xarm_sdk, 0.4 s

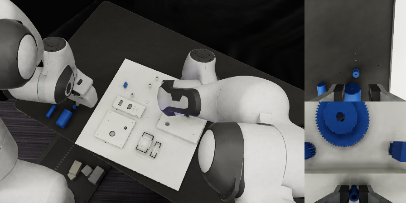R 489 49 35, -19 -2 -98, 11 -99 0, 12. L 313 405 66, -11 -1 -99, 12 -99 0, 29. Camera 37 -89 1035, 38 23 -89, 52 -86 0
right.set_servo_cartesian([489.0, 48.8, 35.2, 180.0, 10.9, 6.3])
right.set_gripper_position(127)
left.set_servo_cartesian([313.2, 405.4, 66.1, 180.0, 6.1, 6.7])
left.set_gripper_position(315)

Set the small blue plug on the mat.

right.set_servo_cartesian([489.1, 48.9, 43.1, 180.0, 10.9, 6.3])
right.set_gripper_position(0)
left.set_servo_cartesian([326.1, 387.7, 70.1, 180.0, 6.1, 6.6])
left.set_gripper_position(576)
